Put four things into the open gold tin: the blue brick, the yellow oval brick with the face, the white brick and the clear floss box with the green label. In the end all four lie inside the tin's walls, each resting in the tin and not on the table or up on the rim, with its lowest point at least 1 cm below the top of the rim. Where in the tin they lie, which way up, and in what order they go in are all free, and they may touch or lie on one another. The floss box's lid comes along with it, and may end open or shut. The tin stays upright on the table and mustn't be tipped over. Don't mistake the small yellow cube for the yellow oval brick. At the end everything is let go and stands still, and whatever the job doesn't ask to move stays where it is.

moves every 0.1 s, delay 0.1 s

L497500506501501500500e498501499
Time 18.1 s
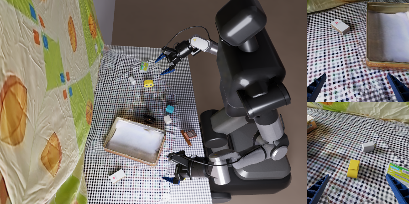C556 R506782503422559478471498596101e620743491 L511788345423560521526499597101e624743354

L491499523502506500500e492503496
L483499545503512499500e483505493
L479497565504516498500e475507490
L480495580504520498500e469507488
L486494588502524497500e463507487
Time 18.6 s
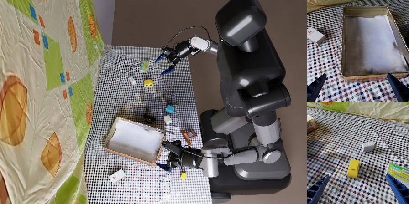C556 R506782503422559478471498596101e620743491 L505787367430560538543493590101e617745351

L496496590499526496500e458505487
L506498586496527495500e456503487
L516503577493527495500e455500488
L522506563490525496500e457497489
L527511547488523495500e459494490
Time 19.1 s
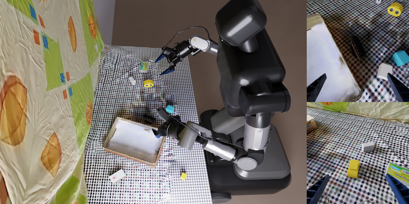C556 R506782503422559478471498596101e620743491 L508787409459569560578492562101e596746345

L527513532487520496500e462492491
L523514519486516498500e468491492
L519514509487513499500e474492494
L513511503490509500500e481493496
L507507500494505500500e489496497
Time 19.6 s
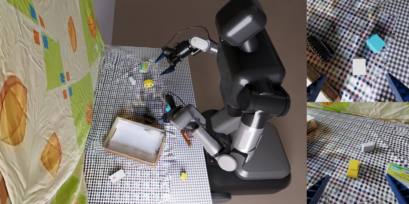C556 R506782503422559478471498596101e620743491 L521794422480583552593499537101e580743342

L503503499497502500500e495498499
hold
hold
hold
hold
L499505502500499500460
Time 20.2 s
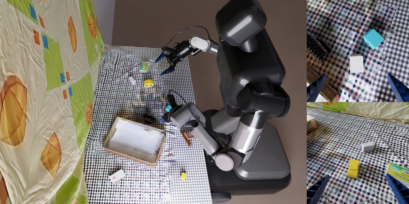C556 R506782503422559478471498596101e620743491 L522795422482585549594500535101e577742341

L498510505500499500460
L498513507501499499474
L498514507500499500492e494499501
L498512506e493498500
L498512504
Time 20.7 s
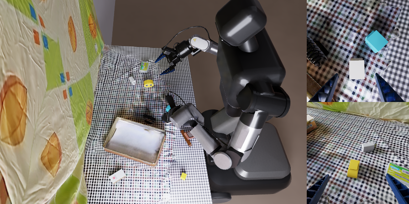C556 R506782503422559478471498596101e620743491 L521800424481585549593500537061e576742343

L498513504
L499513505500499499500
L499508504
L499505502
L499504502
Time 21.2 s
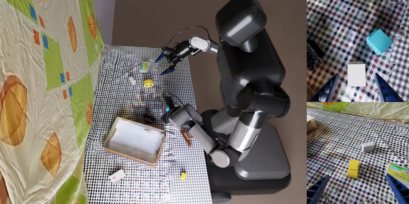C556 R506782503422559478471498596101e620743491 L520805426481586548593500537061e576743345

L500505502
L500505502
L500505502
L500506502
L500507502
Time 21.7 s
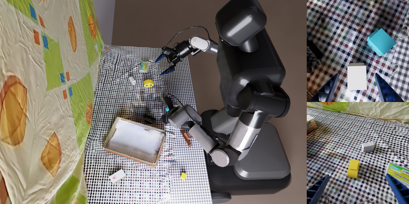C556 R506782503422559478471498596101e620743491 L519808426481585548593500537061e576743346

L500507502
L500507502501500500483
L499508502501500500483
L501505502500500500491
L501501502
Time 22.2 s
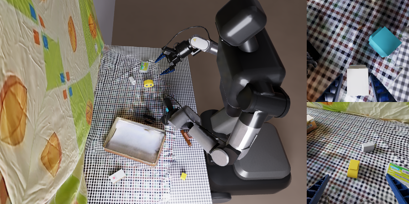C556 R506782503422559478471498596101e620743491 L519811427480585549593500538045e576744347

L501499501500500500460
L501497500500500500460
L501493499500500500470
L501490497500500500470
L499488496500500500470
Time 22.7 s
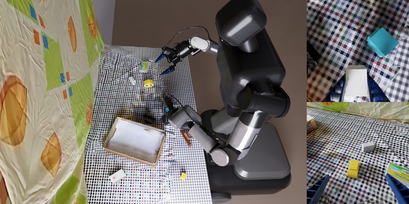C556 R506782503422559478471498596101e620743491 L520809427481585548593500537031e576744347

L497487495
L495486495
L496490496
L495491496501498500490
L494490494501496500490
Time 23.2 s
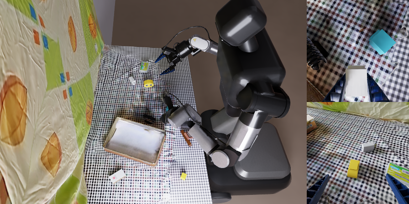C556 R506782503422559478471498596101e620743491 L518804425481585548593500538031e575742344

L492489493500495500490
L492490493500495500490
L492489493500495501490
L493489493500495500490e494494492
L493490494500495500490e492493492
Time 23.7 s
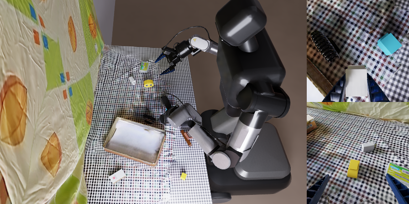C556 R506782503422559478471498596101e620743491 L515798421476585547589500546031e574741343

L490490494500496501490
L491491494500496500490
L491490493500495500490
L491489494500494501490
L492492494500495501490
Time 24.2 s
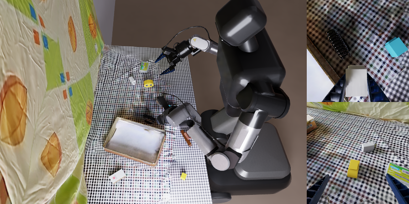C556 R506782503422559478471498596101e620743491 L510794418472585544584500554031e572739340

L496496498e494494493
Le494494493
hold
hold
hold
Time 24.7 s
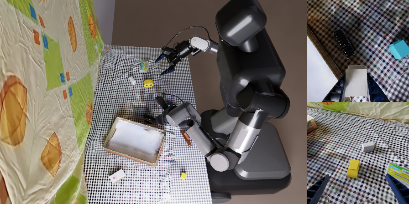C556 R506782503422559478471498596101e620743491 L509792417470585543583500556031e570738339

L497500496e499499499
L490503485499501499490e499498497
L481506469497501499490e499497496
L474506457497501499490e499496494
L472505450e499495492
L473502447499500499490e500495492
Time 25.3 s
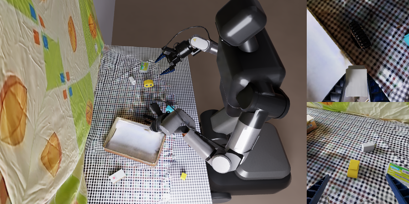C556 R506782503422559478471498596101e620743491 L501794404473587542585501553031e570737337

L477499450501500500490e500495493
L480497457502499500490e500495493
L486497465502499500490e500496494
L491497479502500501490e500497496
L496499491e500499498
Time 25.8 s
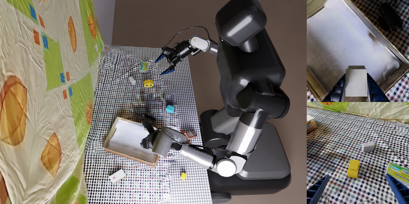C556 R506782503422559478471498596101e620743491 L491793384473585545586500552031e570735334

L499501497
hold
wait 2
L500506499
L500512499
L501515500
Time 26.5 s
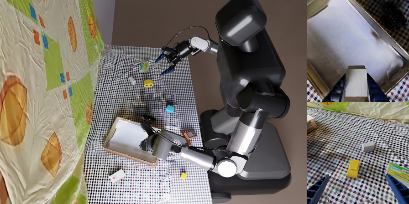C556 R506782503422559478471498596101e620743491 L490794382473585545586500552031e570734333

L501515501e499498498
L501511501e498496496
L501511499
L500513499
L500515500
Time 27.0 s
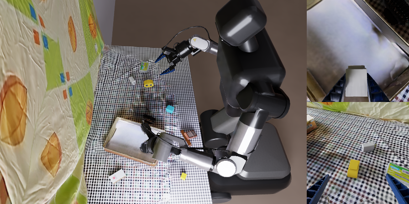C556 R506782503422559478471498596101e620743491 L490801382473585545585500552031e570735334

L501512500
L501512501
L501514500
L501509500
L501507500
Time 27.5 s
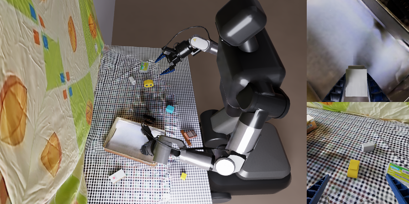C556 R506782503422559478471498596101e620743491 L490807382473585545585500552031e570736336

L500508501
L500506501
L500502500
L500499500500500500520
L500499500500500500520
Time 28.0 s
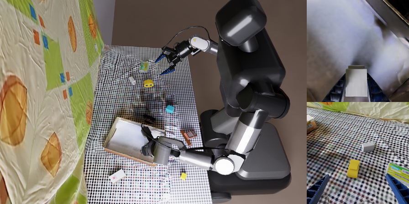C556 R506782503422559478471498596101e620743491 L490809382473585545585500552033e570736336

L500493500500500500516
L500487500
L499485500
L500490500
L500490499500500500522
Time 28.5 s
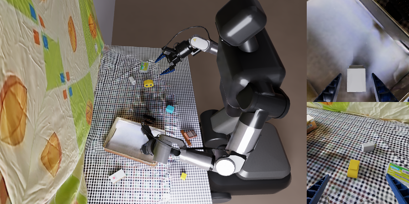C556 R506782503422559478471498596101e620743491 L490805382473585545585500552050e570735335

L500487499500500500522
L499485499500500500512
L499485500
L499484500
L499485500
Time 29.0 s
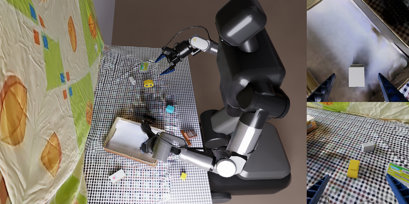C556 R506782503422559478471498596101e620743491 L490798382473585545585499552071e570734333

L499491500
L499497500e498495494
Le499495495
hold
hold
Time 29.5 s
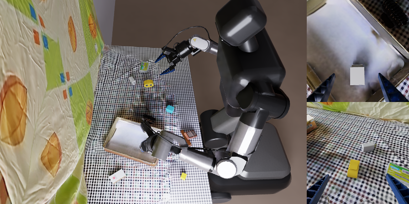C556 R506782503422559478471498596101e620743491 L490795382473585545586500552071e569732331

hold
L501500508500502500500e497500502
L504499529501508500500e489500508
L510498556501517499500e479500516
L518496576501524499500e470498524
L526495586500529500500e465495529
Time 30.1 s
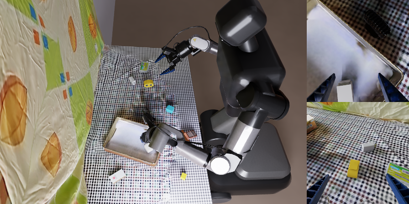C556 R506782503422559478471498596101e620743491 L494795398482585550593498537071e563732336

L535495585498533500500e463491534
L542496576496535501500e463488537
L543499562494534502500e467485536
L542502546492531503500e471483535
L535503530491527503500e477484530
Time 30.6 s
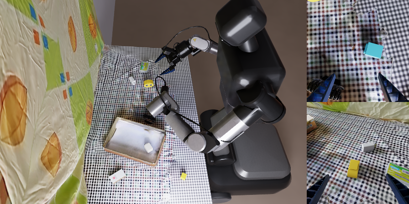C556 R506782503422559478471498596101e620743491 L514793436511588546598500478071e546727353

L526504516492520503500e484487523
L514503507495512502500e491491513
L506502502498505501500e497496505
hold
hold
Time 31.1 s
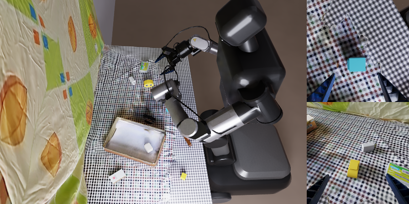C556 R506782503422559478471498596101e620743491 L523795443518592535589500455071e540722363

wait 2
L500506501
L500512502
L502515502
L502515502e498498504
L502513502e496495503
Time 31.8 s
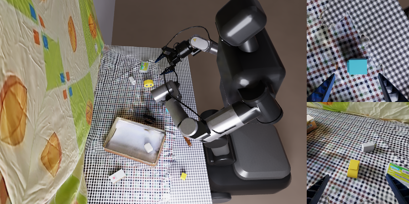C556 R506782503422559478471498596101e620743491 L524799444517592535589500455071e541723364

L500512500
L500513501
L501514503500501500500
L501511502
L501507501
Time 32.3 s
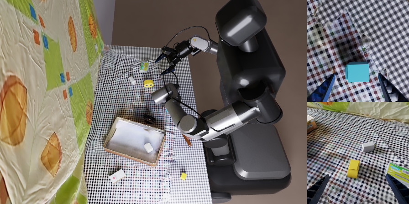C556 R506782503422559478471498596101e620743491 L524805445517592535589500454071e541723366

L501506501
L501506501
L501506501
L501505501
L502506501e498497503
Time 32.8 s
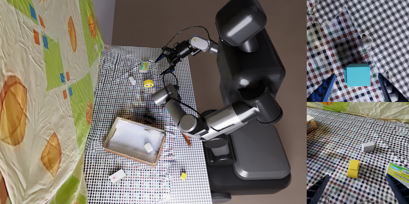C556 R506782503422559478471498596101e620743491 L524808445518592535589500454071e541724368

L501508501e498497503
L500508500500500500483
L501507501500500500483
L502504501500500499491
L501502500
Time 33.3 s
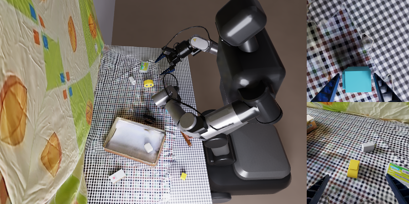C556 R506782503422559478471498596101e620743491 L524811446518592535589500454056e541724369

L500499500500500500460
L500497500500500500460
L500493500500500500460
L499490500500500500463
L499487500500500500463
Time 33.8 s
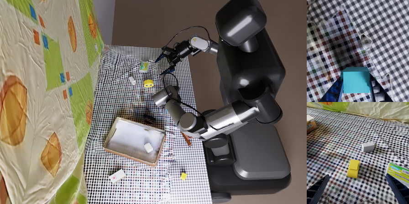C556 R506782503422559478471498596101e620743491 L525810446518592535589500454038e541724368

L499485500500499500463
L499485501
L499486500500496500490e494490493
L499485500500493500490e494490490
L498486498500493501490
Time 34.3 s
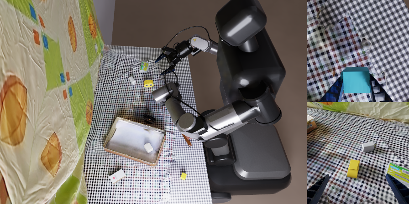C556 R506782503422559478471498596101e620743491 L525803446517592535591499459038e538720365

L498488499500493501490
L496488497500493500490
L495487495500492500490
L493488493500491500490
L495490495501493500490
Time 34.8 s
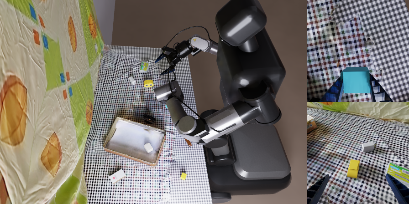C556 R506782503422559478471498596101e620743491 L523796444511592537596499473038e537718360

L497495498500497500490
hold
hold
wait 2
L486500493500493500490e502501494
L450499471500476500490e505501482
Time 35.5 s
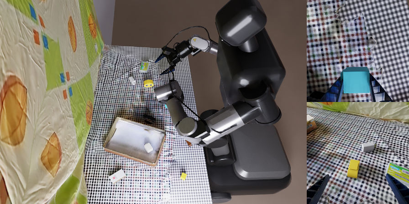C556 R506782503422559478471498596101e620743491 L521794443509592538598499479038e538717357

L412500435500457500490e510500468
L395500401500445501490e514499460
L405499380500444500490e517498460
L430498383500452500490e516497466
L461498419500469500490e511497478
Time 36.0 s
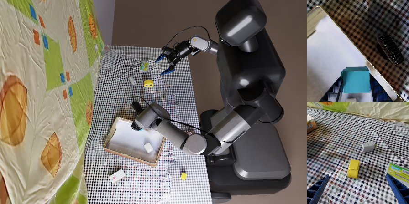C556 R506782503422559478471498596101e620743491 L477794401478592532581499558038e543717343

L487500467500488500490e505499491
L498500494
hold
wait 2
L500506500
L500512500
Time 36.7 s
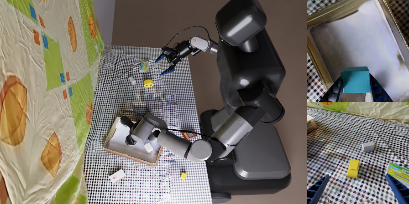C556 R506782503422559478471498596101e620743491 L470794386472592527569500572038e545716338

L502516500
L502516500
L501512500
L501512500
L500514500
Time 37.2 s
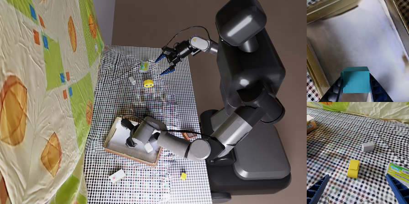C556 R506782503422559478471498596101e620743491 L470800386472592527569499573038e545719340

L501516499
L501512499
L502512500
L501514501
L502511500
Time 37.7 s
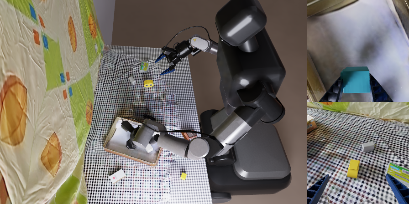C556 R506782503422559478471498596101e620743491 L470806386472592527569500572038e545721343

L501508500
L500509500
L501506500
L501502500
L501500500500500500525
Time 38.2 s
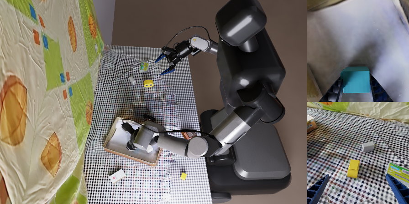C556 R506782503422559478471498596101e620743491 L470810386472592527569500573038e545722345

L501499500500500500525
L500493500499500500520
L500488499
L499485500
L500490500
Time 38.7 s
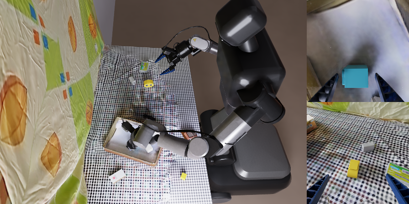C556 R506782503422559478471498596101e620743491 L471807386472592527569500573061e545721343

L499490500500501501540
L500487500500500500540
L500485499500500500526
L499484501500500500508
L499484500
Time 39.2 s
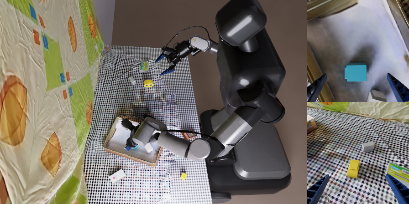C556 R506782503422559478471498596101e620743491 L471800386472592527569500572100e545719340

L499484501
L499491500
L499497500
hold
hold
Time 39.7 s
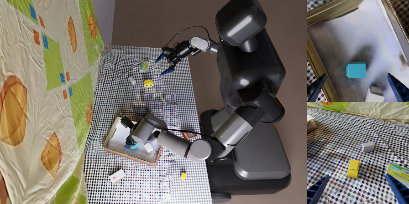C556 R506782503422559478471498596101e620743491 L471796386472592527569500573101e546717337

L499497480502499501500e508499488
L500488434504495503500e526496463
L503479395503492506500e540490448
L505479410501494506500e536489458
L504490461500497502500e516495483
L501498495
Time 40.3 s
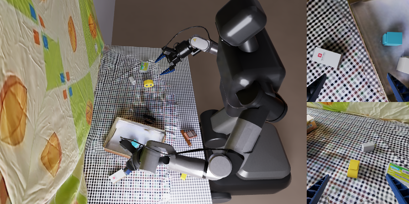C556 R506782503422559478471498596101e620743491 L471789353464589528564502577101e557714322

hold
hold
hold
R499500499e499500501
R497501497499500499500e497500505
R493502494497500498500e494500511
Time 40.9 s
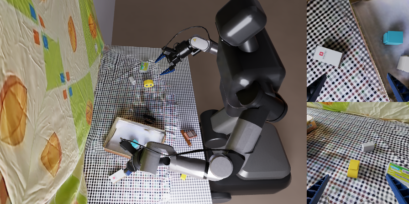C556 R506782503423559478471498596101e619743492 L471788353464589528563501577101e558714322

R490503492496499497500e491500516
R488505490496499496500e488499520
R487507489496499494500e485498524
R486508488496499493500e483496527
R486509490497500493500e481494529
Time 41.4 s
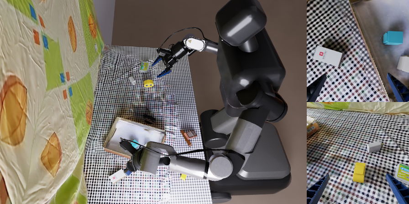C556 R500785498428563473472509596101e614742501 L471788353464589528563501577101e558714322

R487510493498501492500e480492529
R489512497498502491500e477490530
R490512502500504491500e476487531
R491513508501505490500e475484531
R491513512502505491500e474482530
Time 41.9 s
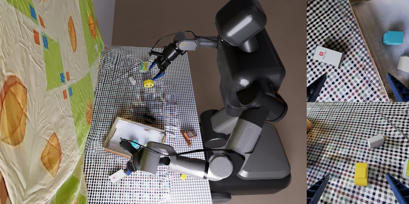C556 R495791497437573474481518597101e604737517 L471788353464589528563501577101e558714322

R491512520504507492500e475479528
R493510526505508492500e477478526
R494507531506509493500e478476524
R493504535507510495500e480475522
R494502537507510497500e482476519
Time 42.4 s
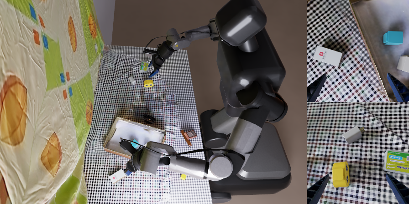C556 R491797510446583489500513599101e592726531 L471788353464589528563501577101e558714322

R494500538507510498500e485477516
R495498537506509498500e486479513
R495495533506508499500e489481510
R496495528505507499500e491484508
R498496520503504500500e494488506
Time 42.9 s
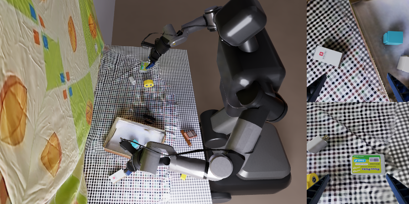C556 R489796529448585507518503598101e585716538 L471788353464589528563501577101e558714322

R499497513502503500500e497493503
R500500505e499498501
hold
hold
hold
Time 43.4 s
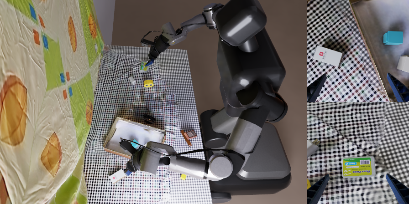C556 R489795533449585511522500598101e583713539 L471788353464589528563501577101e558714322

hold
R496511502500499500500
R492522504
R491526502500498500500
R491525501
R493520501
R494517500
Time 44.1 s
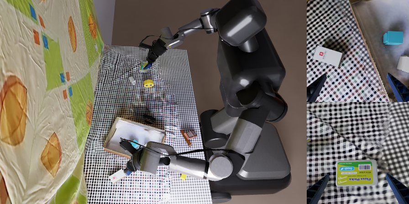C556 R485806535449585510519500598101e580718535 L471788353464589528563501577101e558714322

R495511499
R498506499
R498504499
R498505499
R498505499
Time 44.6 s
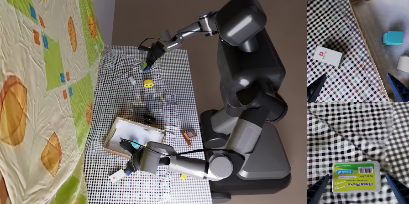C556 R484810535449585510520500598101e578721533 L471788353464589528563501577101e558714322

R498504500
R497506499
R497508499
R498505498
R499501499
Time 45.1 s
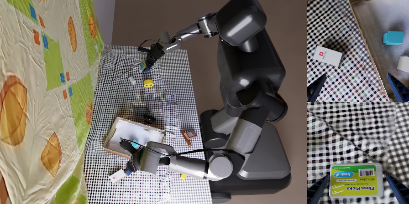C556 R483813535449585510519500598101e577722531 L471788353464589528563501577101e558714322

R499498499500499500460
R500497499500499500460
R500492499500499500460
R500489499500500500460
R499482496500500501460
